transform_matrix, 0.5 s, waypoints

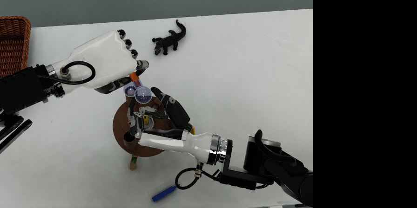R 371 11 313, 92 24 -30, -31 92 -22, 31, tips -66 115 169, -74 170 184, -68 118 134, -87 121 123, -107 124 112. L 406 25 325, 5 -51 -86, 29 -82 50, 11, tips 29 118 189, 31 168 198, 38 127 148, 59 132 142, 80 136 135. Camera 102 10 931, 37 -3 -93, -9 -100 0
right matrix: -0.222 -0.312 0.924 0.371 -0.297 0.924 0.241 0.011 -0.929 -0.221 -0.298 0.313; gripper: 0.031; thumb: -0.066 0.115 0.169; index: -0.074 0.170 0.184; middle: -0.068 0.118 0.134; ring: -0.087 0.121 0.123; little: -0.107 0.124 0.112
left matrix: 0.955 0.291 0.048 0.406 0.274 -0.816 -0.509 0.025 -0.109 0.500 -0.859 0.325; gripper: 0.011; thumb: 0.029 0.118 0.189; index: 0.031 0.168 0.198; middle: 0.038 0.127 0.148; ring: 0.059 0.132 0.142; little: 0.080 0.136 0.135

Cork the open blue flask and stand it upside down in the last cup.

right matrix: -0.221 -0.314 0.923 0.370 -0.297 0.924 0.243 0.012 -0.929 -0.220 -0.297 0.314; gripper: 0.000; thumb: -0.066 0.114 0.169; index: -0.074 0.171 0.184
left matrix: 0.958 0.285 0.038 0.404 0.264 -0.819 -0.509 0.026 -0.114 0.498 -0.860 0.324; gripper: 0.034; thumb: 0.029 0.117 0.189; index: 0.031 0.175 0.200; little: 0.080 0.135 0.135
